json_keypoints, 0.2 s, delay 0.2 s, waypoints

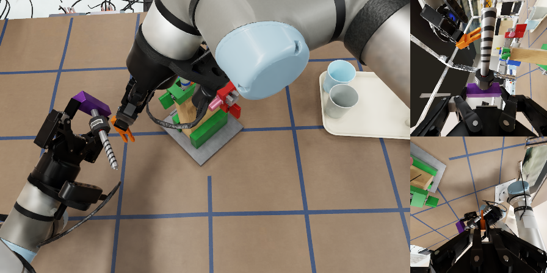R 410 129 358, -25 54 -80, -91 15 39, 14. L 476 217 292, 85 -47 25, 12 -28 -95, 81. Camera 170 -22 809, 41 3 -91, -2 -100 -4
{"right": {"points": [440.4, 64.1, 454.4, 425.9, 126.5, 351.5, 394.8, 131.7, 364.7]}, "left": {"points": [375.0, 274.3, 262.7, 482.5, 203.2, 244.3, 470.4, 231.5, 340.3]}}

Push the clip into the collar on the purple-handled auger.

{"right": {"points": [462.0, 143.6, 472.0, 441.9, 208.9, 372.9, 423.5, 200.2, 372.9]}, "left": {"points": [375.2, 274.3, 262.3, 480.1, 208.8, 263.4, 472.8, 226.0, 321.0]}}
